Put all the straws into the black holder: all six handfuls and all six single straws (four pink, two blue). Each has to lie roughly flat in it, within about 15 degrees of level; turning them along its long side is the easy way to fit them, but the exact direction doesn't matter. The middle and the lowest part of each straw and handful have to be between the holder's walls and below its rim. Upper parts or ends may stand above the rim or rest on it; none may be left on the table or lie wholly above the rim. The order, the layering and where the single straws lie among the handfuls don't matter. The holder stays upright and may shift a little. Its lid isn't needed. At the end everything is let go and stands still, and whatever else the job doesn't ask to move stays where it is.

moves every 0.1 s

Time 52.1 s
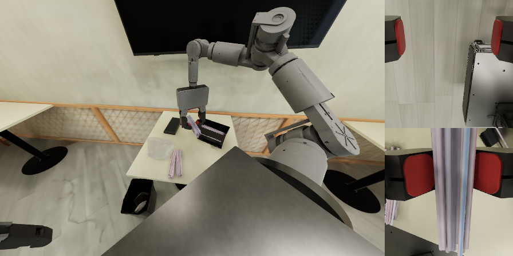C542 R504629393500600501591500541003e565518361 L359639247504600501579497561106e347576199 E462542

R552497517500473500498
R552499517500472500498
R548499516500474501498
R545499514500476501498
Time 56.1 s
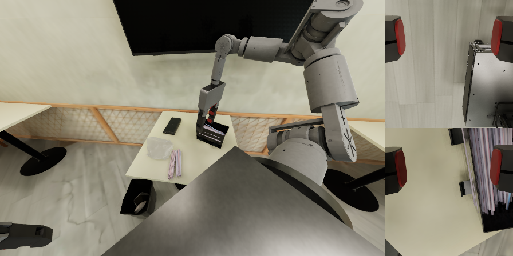C542 R522625392493600507570500572106e592513358 L359639247504600501579497561106e347576199 E462542

R457501467498517499500
R455508465498518499500
R454515464498519498500
R453525463498519498500
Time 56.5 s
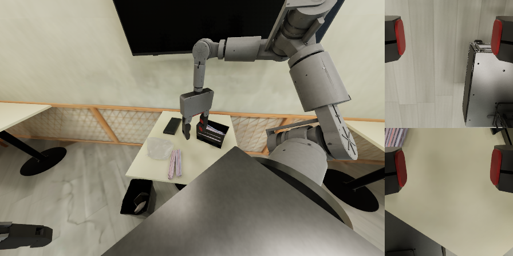C542 R502630377497600505587500549106e572511356 L359639247504600501579497561106e347576199 E462542

R453531463498519499500
R456536465498518499500
R458539467498517499500
R462540470498516499500
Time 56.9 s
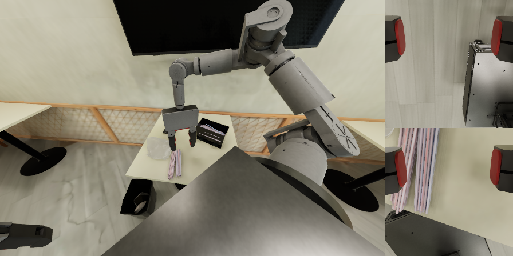C542 R484645362499600503597500524106e551516354 L359639247503600501579497561106e347576199 E462542

R465538472498514500500
R473533478498511500500
R478528482499509500500
R487518489499506500500
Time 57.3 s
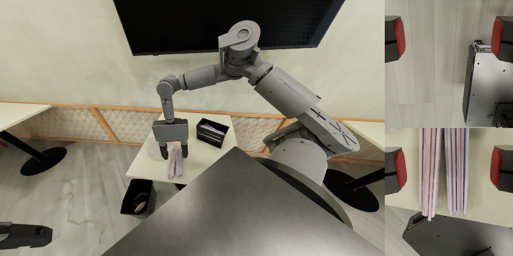C542 R473658353500600500600500508106e539524352 L359639247503600501579497561106e347576199 E462542

R494509494
R497503498
R499501500
hold
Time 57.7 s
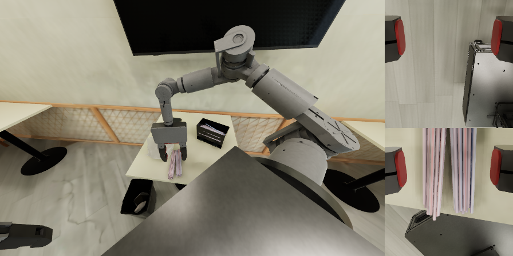C542 R472660352500600499600501507106e537526352 L359639247503600501579497561106e347576199 E462542

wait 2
R500505500
R500510500
R499517500
R499523500500501500500
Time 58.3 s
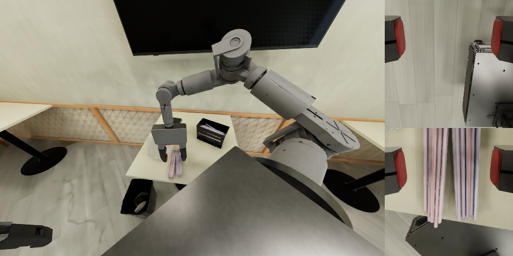C542 R471665353499600500600501506106e536528352 L359639247503600501579497561106e347576199 E462542

R500525500
R501525500
R501519500
R501514500
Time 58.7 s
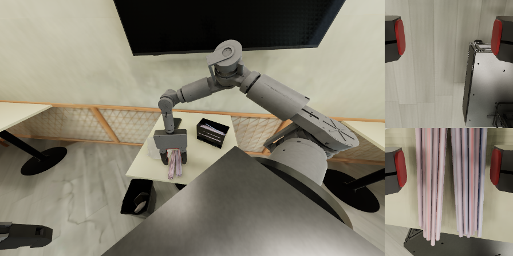C542 R471674353499600500600501506106e534533354 L359639247503600501579497561106e347576199 E462542

R504507500
R507501501
R510500501
R512501501
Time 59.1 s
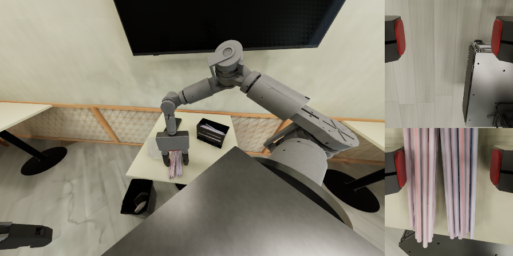C542 R475676351500600499600500507106e536533355 L359639247503600501579497561106e347576199 E462542

R510500501
R509500501
R504500501e504502504
R500500500e501504502
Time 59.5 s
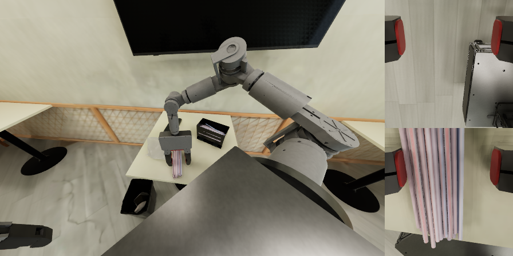C542 R478676352500600500600500507106e538532356 L359639247503600501579497561106e347576199 E462542

R494500499
R488500500
R489500499
R491500498
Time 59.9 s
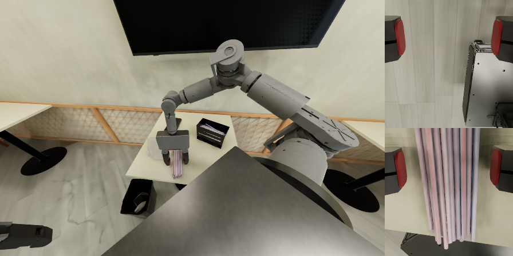C542 R474675353499600500600501506106e536533355 L359639247503600501579497561106e347576199 E462542

R496500499
hold
hold
hold
R502500500500499500500
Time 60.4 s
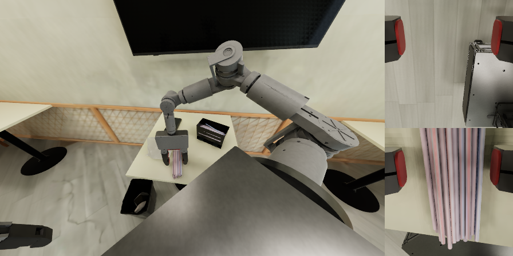C542 R473675353499600500600501506106e535534355 L359639247503600501579497561106e347576199 E462542

R504500500500497500500
R504500501
R502500500500498500500
R501501501500499500460
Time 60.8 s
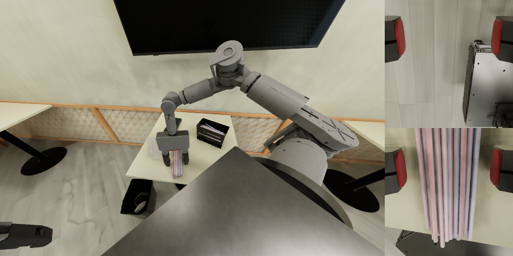C542 R474676352500600500600500510090e536534355 L359639247503600501579497561106e347576199 E462542

R500502501500500500460
R500503500500500500460
R500503500500500500460
R500501501500500500461
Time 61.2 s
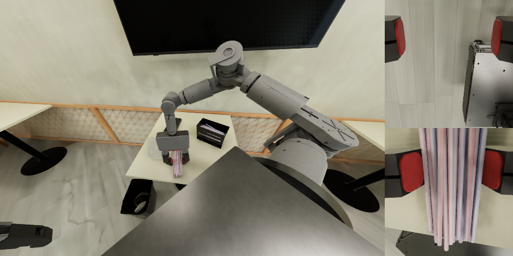C542 R474676352500600500600500510040e536534355 L359639247503600501579497561106e347576199 E462542

R500500500500500500468
R500498500500500500473
R500496500500500500473
R500484500500500500473
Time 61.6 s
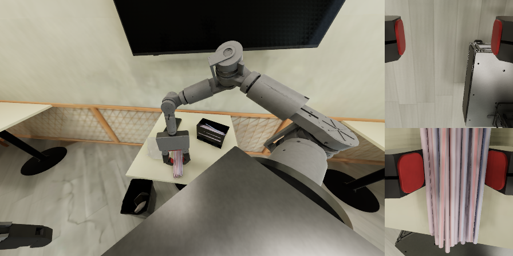C542 R475675352500600499599500510037e536533355 L359639247503600501579497561106e347576199 E462542

R500474500
R503462503500499500490
R506454506500497500490
R513449512501495500490
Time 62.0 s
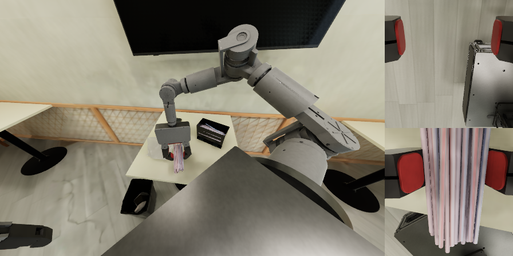C542 R477658353501600499599500514037e541524354 L359639247503600501579497561106e347576199 E462542

R519446517500493500490
R525447523500490500490
R530450526500489500490
R535459531500488500490
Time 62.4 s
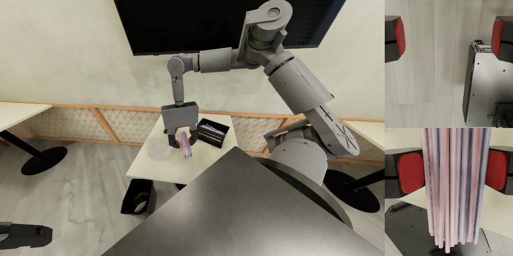C542 R488637364501600500596499529037e554515355 L359639247503600501579497561106e347576199 E462542

R538468533500486500490
R541481536500485500490
R543492537500484500490
R545497539500484501490
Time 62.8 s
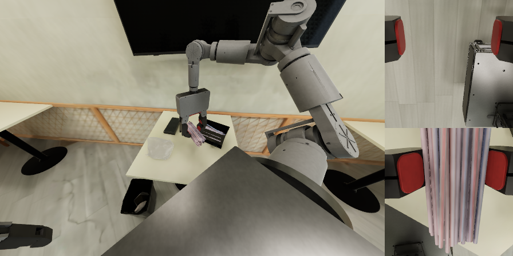C542 R505629380500600500586500551037e570514359 L359639247504600501579497561106e347576199 E462542

R545500539500484501490
R544500538500484500490
R544500537500484500490
R541500536500485500490
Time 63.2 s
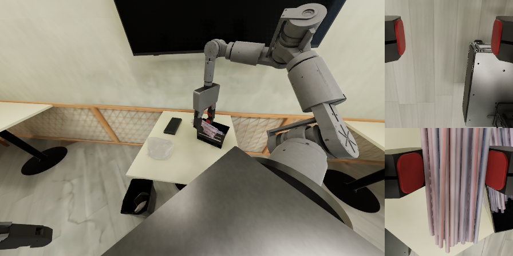C542 R524629396500600500571500571036e583518362 L359639247504600501579497561106e347576199 E462542

R539500534500486500490
R536501530500487500490
R532501527500488500490
R526500522500491500490
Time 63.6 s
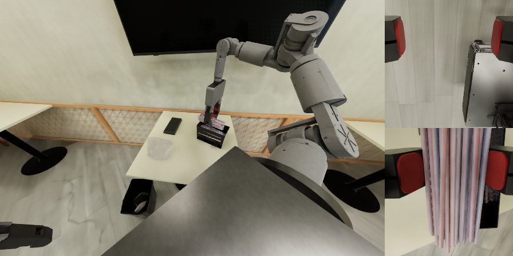C542 R538628409499600501556500583036e589521364 L359639247504600501579497561106e347576199 E462542

R522500518500493500490
R515501512500495500490
R509501507500497499490
R504500503
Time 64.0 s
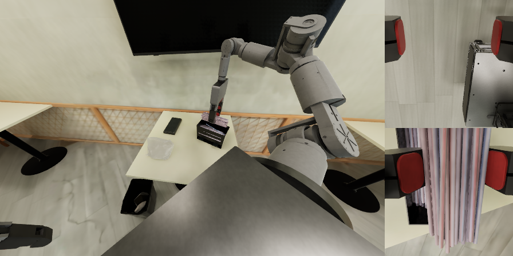C542 R544629413500600501551500586036e591522364 L359639247504600501579497561106e347576199 E462542

hold
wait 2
R499503499
R499505499
R499508500500501501490
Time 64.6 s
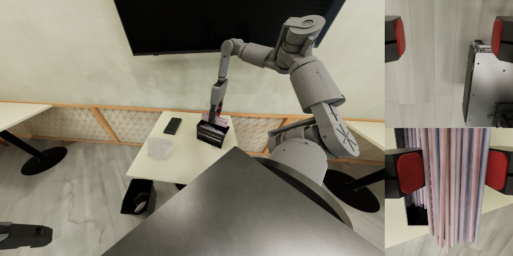C542 R543630413500600501550500586036e592523364 L359639247504600501579497561106e347576199 E462542

R500512499501501502490
R500512500503500504490
R500511500504500507490
R500506501504500507490
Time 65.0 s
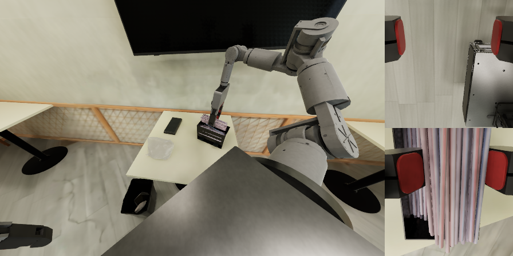C542 R544635413493600504550500586036e601524363 L359639247504600501579497561106e347576199 E462542

R501502501503500505490
R500499501502501503540
R500498501501501501540
R500492500500500500540
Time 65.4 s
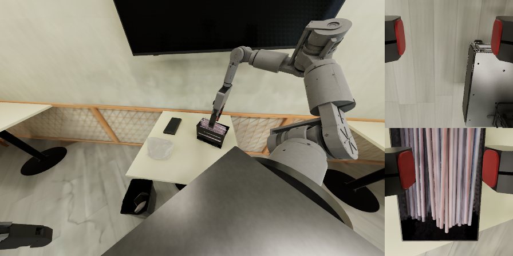C542 R544635413490599507551500586067e607524361 L359639247504600501579497561106e347576199 E462542

R500486500500500500537
R500482500500500500540
R500481500500500500510
R499485500
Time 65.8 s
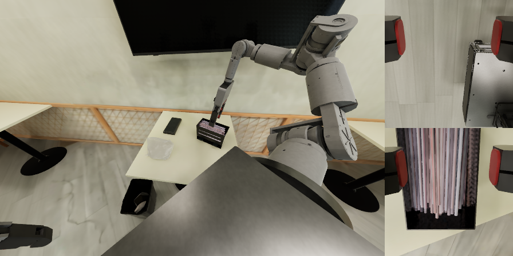C542 R544628413490599506551500586105e606523360 L359639247504600501579497561106e347576199 E462542

R499489500
R500494499
hold
hold
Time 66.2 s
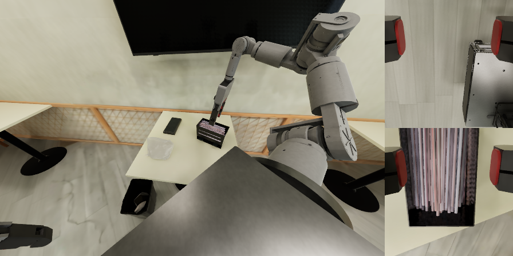C542 R544626413490599506551500586106e605521360 L359639247504600501579497561106e347576199 E462542

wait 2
R496496500
R491491500
R483484499
R478478499
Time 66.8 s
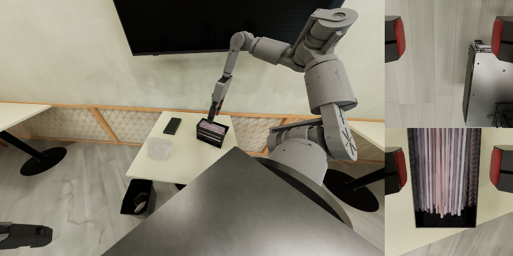C542 R539620413489599507551499586106e600519360 L359639247504600501579497561106e347576199 E462542

R474477499
R472477499
R473483498
R475488498
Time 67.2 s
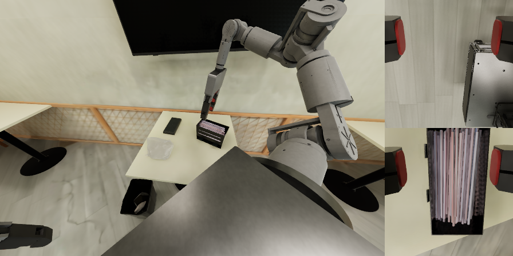C542 R528611413489599507551499586106e589516360 L359639247504600501579497561106e347576199 E462542

R482494499
R487499500
R494501499
hold
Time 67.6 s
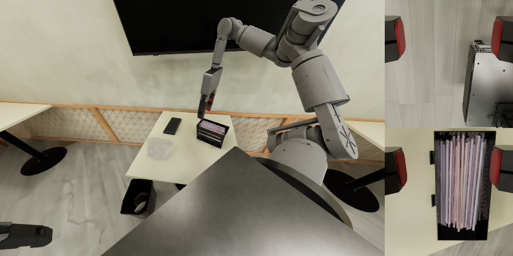C542 R523611412489599507551499586106e584516361 L359639247504600501579497561106e347576199 E462542

hold
hold
hold
hold
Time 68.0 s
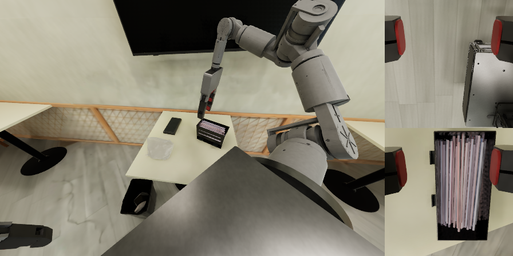C542 R523611412489599507551500586106e584516361 L359639247504600501579497561106e347576199 E462542

hold
hold
hold
hold
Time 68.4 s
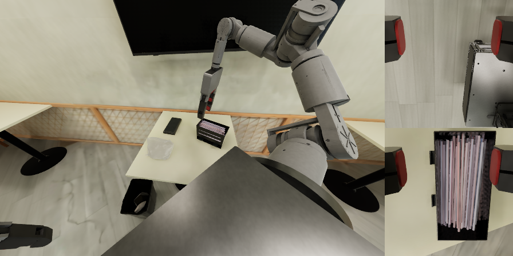C542 R523611412489599507551500586106e584516361 L359639247504600501579497561106e347576199 E462542

hold
hold
hold
hold
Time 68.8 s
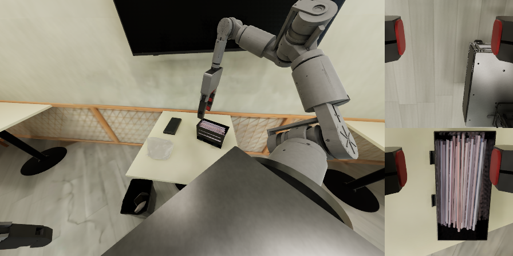C542 R523611412489599507551500586106e584516361 L359639247504600501579497561106e347576199 E462542

done
